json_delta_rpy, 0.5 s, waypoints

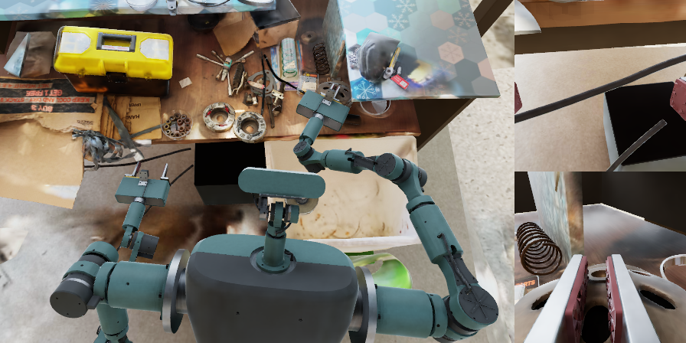R 685 -178 83, 91 -38 -18, -38 -92 1, 10. L 390 416 -30, 94 0 -34, 0 -100 1, 86. Camera -9 30 1100, 35 2 -94, 9 -100 1

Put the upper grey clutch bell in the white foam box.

{"right": {"position": {"x": -4.8, "y": 8.1, "z": -2.9}, "rotation": {"roll": 1.3, "pitch": 1.6, "yaw": 0.5}, "grip": 0.10}}
